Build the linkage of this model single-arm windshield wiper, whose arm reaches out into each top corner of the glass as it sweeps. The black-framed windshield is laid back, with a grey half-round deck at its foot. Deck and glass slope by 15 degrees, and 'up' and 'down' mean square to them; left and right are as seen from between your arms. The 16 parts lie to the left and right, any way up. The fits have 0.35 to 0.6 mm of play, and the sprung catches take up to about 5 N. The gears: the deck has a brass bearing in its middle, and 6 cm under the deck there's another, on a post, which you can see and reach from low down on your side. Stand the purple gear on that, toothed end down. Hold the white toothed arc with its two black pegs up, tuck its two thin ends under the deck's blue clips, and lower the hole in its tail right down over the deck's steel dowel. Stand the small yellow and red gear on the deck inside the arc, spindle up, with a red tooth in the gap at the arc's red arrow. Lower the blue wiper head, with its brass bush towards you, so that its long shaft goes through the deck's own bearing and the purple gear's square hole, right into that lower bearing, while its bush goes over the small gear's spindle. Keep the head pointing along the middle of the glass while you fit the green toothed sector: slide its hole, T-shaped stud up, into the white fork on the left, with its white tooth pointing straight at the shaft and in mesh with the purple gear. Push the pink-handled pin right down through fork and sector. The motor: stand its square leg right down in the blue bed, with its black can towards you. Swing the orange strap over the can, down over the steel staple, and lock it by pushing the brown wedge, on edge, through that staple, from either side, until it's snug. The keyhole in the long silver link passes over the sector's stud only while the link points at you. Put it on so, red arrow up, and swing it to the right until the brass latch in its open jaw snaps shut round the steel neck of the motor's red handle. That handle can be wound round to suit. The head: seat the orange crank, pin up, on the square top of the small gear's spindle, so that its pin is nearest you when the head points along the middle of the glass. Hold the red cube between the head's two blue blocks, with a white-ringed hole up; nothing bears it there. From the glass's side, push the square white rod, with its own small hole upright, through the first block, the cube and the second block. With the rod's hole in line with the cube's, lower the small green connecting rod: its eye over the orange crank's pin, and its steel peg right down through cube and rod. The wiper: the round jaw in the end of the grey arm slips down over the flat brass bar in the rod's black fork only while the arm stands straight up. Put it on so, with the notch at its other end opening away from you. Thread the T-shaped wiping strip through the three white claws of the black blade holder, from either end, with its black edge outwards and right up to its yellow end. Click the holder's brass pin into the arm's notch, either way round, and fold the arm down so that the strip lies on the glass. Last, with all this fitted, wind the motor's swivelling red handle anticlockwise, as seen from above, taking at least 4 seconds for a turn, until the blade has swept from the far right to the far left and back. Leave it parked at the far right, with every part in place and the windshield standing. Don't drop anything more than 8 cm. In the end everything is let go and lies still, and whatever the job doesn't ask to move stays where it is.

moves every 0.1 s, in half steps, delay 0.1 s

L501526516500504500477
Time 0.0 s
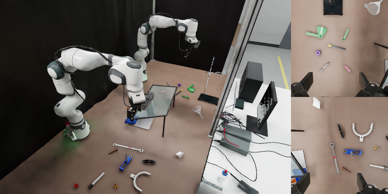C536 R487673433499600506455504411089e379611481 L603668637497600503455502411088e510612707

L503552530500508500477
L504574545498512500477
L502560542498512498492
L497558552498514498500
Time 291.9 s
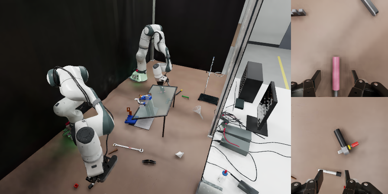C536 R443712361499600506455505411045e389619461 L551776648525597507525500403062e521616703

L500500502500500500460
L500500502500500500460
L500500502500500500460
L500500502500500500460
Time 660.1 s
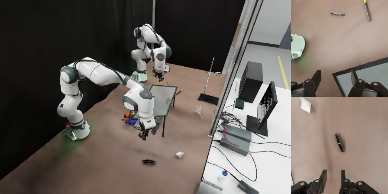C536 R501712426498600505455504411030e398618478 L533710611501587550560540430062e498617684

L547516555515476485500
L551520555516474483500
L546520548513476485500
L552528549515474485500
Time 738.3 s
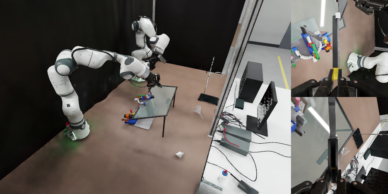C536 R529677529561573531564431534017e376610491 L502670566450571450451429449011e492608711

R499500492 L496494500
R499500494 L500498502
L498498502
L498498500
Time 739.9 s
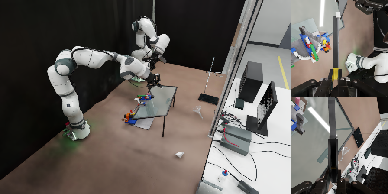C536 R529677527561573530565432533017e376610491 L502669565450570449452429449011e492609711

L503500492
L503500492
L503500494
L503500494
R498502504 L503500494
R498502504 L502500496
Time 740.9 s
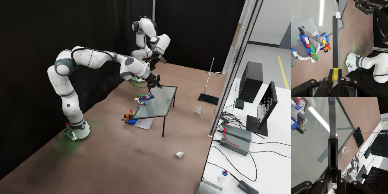C536 R529677527561573530565432533017e376610491 L502670564449570450453428449011e493609710

R499498506
R499498506 L505500492
R499498506 L509500489
R499498506 L509500487
R499498508 L514502483500498500490
R499498510 L516502481
R497498512 L516502481
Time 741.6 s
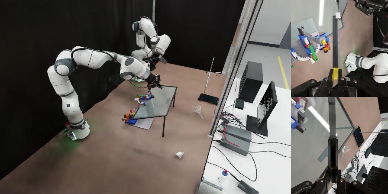C536 R529677526561573530565432533017e376610491 L503670563448570450453428449011e493609708

R497498514 L518504480
R496498518 L520504478
R496498520 L520504480
R496496522 L522504478
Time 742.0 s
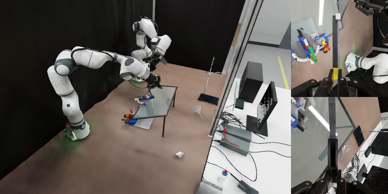C536 R530677525561573529565432533017e376610491 L503670562448569450453428449011e494609707

R496496522 L524504476
R496496522 L522504478
R496496522 L522502476500496498490
R496496522 L522502478
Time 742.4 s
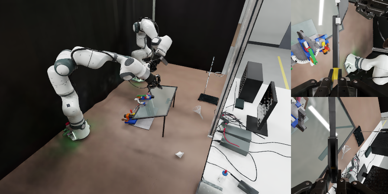C536 R530677525561573529565432533017e376610491 L505671560448569450454428448011e495610704

R496496520 L518500482
R499496516 L516500483
R499498506 L514498483
R503502494 L507498487
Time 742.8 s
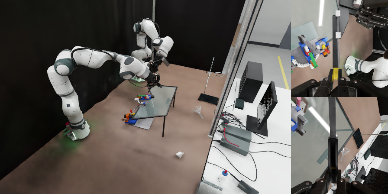C536 R529676529561573531564432535017e376610491 L508671557448569449455428448011e497610702

R505504488 L505498488
R505504488 L503498488502498496490
R505504488 L501496492
R505504490 L503496490
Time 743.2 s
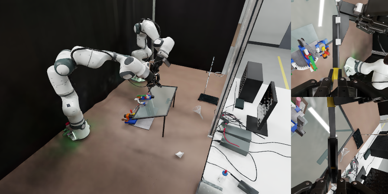C536 R529676529561573531564431534017e376610491 L510672555448569449455428448011e498611699

R503504494 L505498488
R502504498 L505498490
R502504502 L507500489
R502502504 L509500489
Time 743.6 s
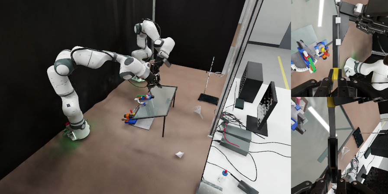C536 R529677527561573530565432533017e376610491 L510672553448569449455427448011e499612698

R501502506 L509498489
R501500508 L511498487
R501500508 L511498487504498496490
R501500508 L511498489
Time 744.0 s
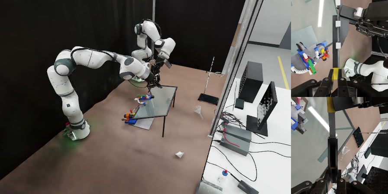C536 R529677527561573530565432533017e376610491 L512673551448568449455427448011e500612696

R501500508 L511498489
R501500506 L509498489
R502500502 L507496491
L507496489504498496490
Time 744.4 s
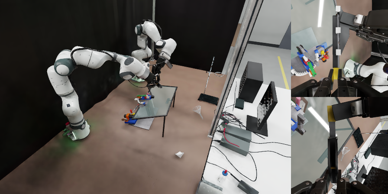C536 R529677527561573530565432533017e376610491 L513673550448568449456427448011e501613694

L507498487504498496490
L507496489504498496490
L507498487504498496490
L509498485504498496490
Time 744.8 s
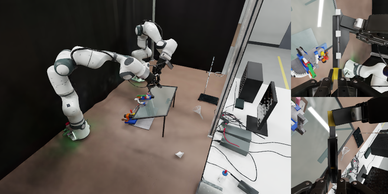C536 R529677527561573530565432533017e376610491 L515673548447568449456427448011e502614692

R502500504 L507498487504498496490
R502500504 L510498483505496494490
R501500506 L512498481505496494490
R501498508 L512498483505496494490
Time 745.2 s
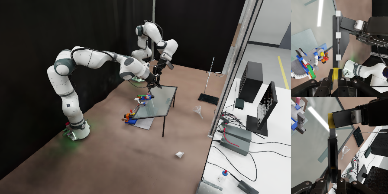C536 R529677526562573530565432533017e376610491 L515674547447568449456427448011e503615691

R501498510 L514498481505496494490
R501498510 L514498479504496496490
R501498510 L514498481505496494490
R499498512 L511498485505496494490
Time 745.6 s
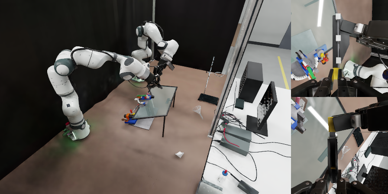C536 R529677526562573530565432532017e376610491 L516674545447568449456427448011e503616689

R499498514 L509496487505496494490
R499498514 L507496491505496494490
R499498514 L505496492505496494490
R499498514 L502494496505496494490
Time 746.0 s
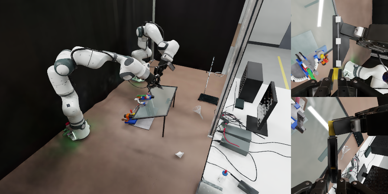C536 R529677526562573530565432532017e376610491 L517674544447568449456427447011e504616688

R499498512 L502494496505496494490
R499498510 L500494498505496494490
R499498510 L500494498505496494490
R499498510 L500494498505496494525
R499498510 L500494498505496494525
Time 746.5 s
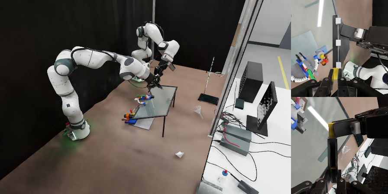C536 R529677526562573530565432532017e376610491 L518674544447568449457427447011e504616687

R499498510 L500494498505496494525
R502498504 L500496500505496494516
R505498490 L497502506507498495500
R506498482 L495506508504498496500
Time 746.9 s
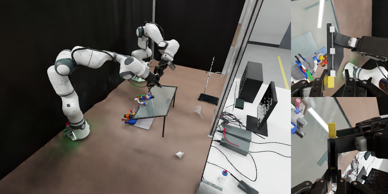C536 R528677530561573531565432533017e376610491 L518673543448569449456428447036e504617687

R506496482 L497506508
R505496484 L499504508
R505496490 L499504508
R502496496 L499504508
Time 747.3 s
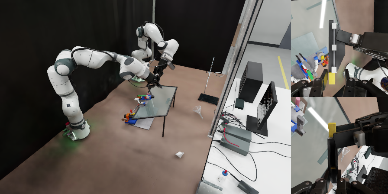C536 R529677528561573530565432533017e376610491 L518673543449570450456429445036e504617687

L499502508
L499502508
L504486518
L511472531
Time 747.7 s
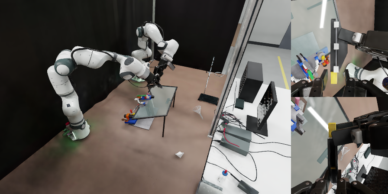C536 R529677528562573530565431533017e376610491 L518674543450570450456429445036e504616687

L521446556
L529426577
L521438572
L513460555
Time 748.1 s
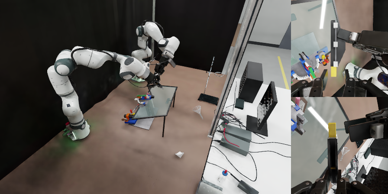C536 R529677528561573530565431533017e376610491 L521668547450570449456429446036e503615690

L501484534
L494500520
L495504514
L497500510
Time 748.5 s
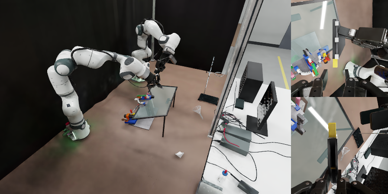C536 R529677528561573530565432534017e376610491 L522664551450570449456429445036e502613694

L497496510
L499494508
L499494506
L500494504
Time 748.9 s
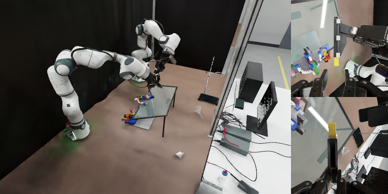C536 R529677528561573530565432534017e376610491 L522665552450570450456429445036e502613695

hold
hold
hold
hold
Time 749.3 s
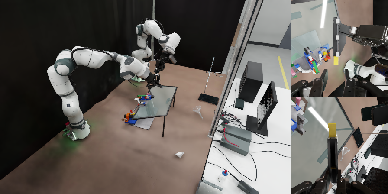C536 R529677528561573530565432534017e376610491 L522664553450570450456429445036e502613695

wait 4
L512514523504498496500
L521526550511498493500
L527536573515496489500
R495500508508508505490 L530540587517494490500
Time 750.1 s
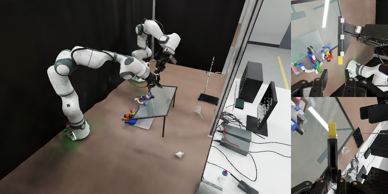C536 R529677528561573530565432534017e376610491 L523666556451572451455431443036e502612697

R491500513513516509490 L530540593517494490500
R486500519519524514490 L528540593517494488500
R482500522521526516490 L530540593519494488500
R480498522521528516490 L530540593519492488500
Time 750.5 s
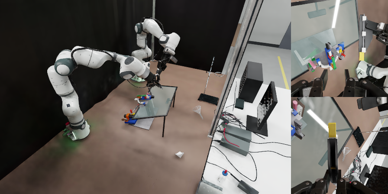C536 R528677530560574530570433525017e376610491 L528673568457579457452439437036e499610703

R478496522521526516490 L530540591519492488500
R476494520521528516490 L530542591517492488500
R474494520521528514490 L530542591517492488500
R472492518521530514490 L532540589517492488500
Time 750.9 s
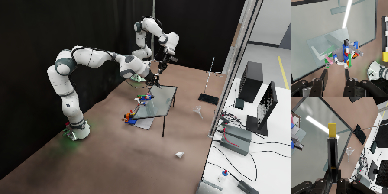C536 R527678533558576529577437509017e376610492 L533679581463585463451448430036e496609709

R470492517519530514490 L532538587517492488500
R468492517519532514490 L532538587517492488500
R466492515517532514490 L532538585517492488500
R466492515515534511490 L532538587517492486500
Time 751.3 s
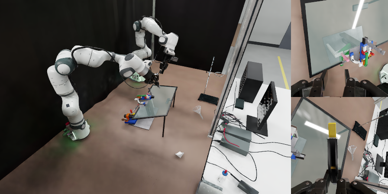C536 R525678537557577527581442492017e375610492 L538686594469590470450457425036e494608715

R467494513513534511490 L534538587517492486500
R467494513513536511490 L534536586517492486500
R465496511511536509490 L534534586515492485500
R467494509509536507490 L534534586515492485500
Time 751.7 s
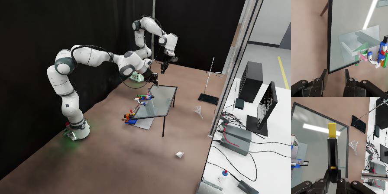C536 R523678539557579522582448475017e374610493 L542693607475594478450468420036e491608720

R467494509510536505490 L534534584515492485500
R467496509508536505490 L534534584515492485500
R467496507508538503490 L534534584516492483500
R469496507506538501490 L535534582516492483500
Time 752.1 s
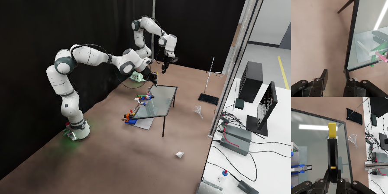C536 R521678542558580514577451459017e373610494 L547699620480597486450478416036e488608724

R471494507506538499490 L534534584514492483500
R471494505504536496490 L534532584514492483500
R473492506505536494490 L534532584514492483500
R475492506503536492490 L534530584514492483500
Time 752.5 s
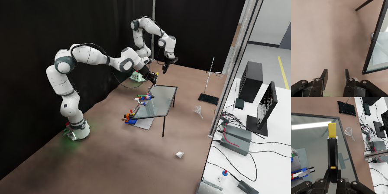C536 R519678543560580504568452444017e372610495 L551705633486599494451488413036e486608727

R477492506503536490490 L534530584514492483500
R477490506503536488490 L534530584514492483500
R479490506501538484490 L527518559509494485500
R479490508502542478490 L519506532503494488500
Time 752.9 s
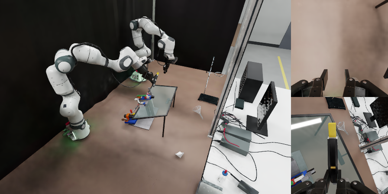C536 R518679544564577493554449433017e372610496 L555712646491600502453498412036e483609730

R481490510503544472490 L515494511501496490500
R481492512505542468490 L514490501499498492500
R485494511505538464490 L514488499501498492500
R487498511507536463490 L514490499501498492500
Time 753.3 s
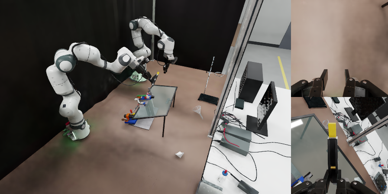C536 R516678545571567477530443424017e371610498 L555713649493600503454499411036e481609732

R489504511510532461490 L512492499501498494500
R487510511512528459490 L508492499
R487512511512524457490 L504496498
R487514509514520457490
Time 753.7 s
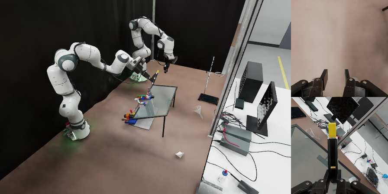C536 R516676546579551466502442419017e372610500 L556712649496600503455500411036e481609732

R485514509516516455490
R485514511518512455490
R485516511520508456490
R483516510520506456490
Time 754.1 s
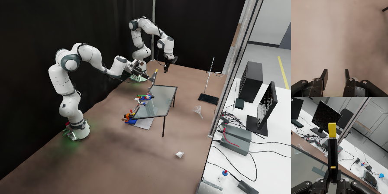C536 R516676546586533461480450416017e374611501 L557712649496600503455501411036e480609732

R483518510522502456490
R483518510524498456490
R481520512528494458490
R481522512530492459490
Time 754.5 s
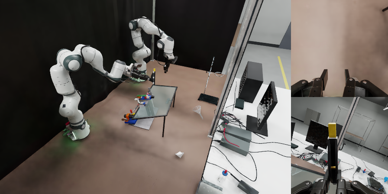C536 R516676547591515461468467411017e376611502 L557712649496600503455501411036e480609732

R479522512530490461490
R479522512530488461490
R481536510525488466490
R481550510520490474490
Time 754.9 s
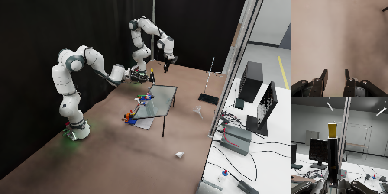C536 R516676547594499465466489407017e379612503 L557712649496600503455501411036e480609732

R483548510513492485490
R483550510507494493490
R485544511
R483540508
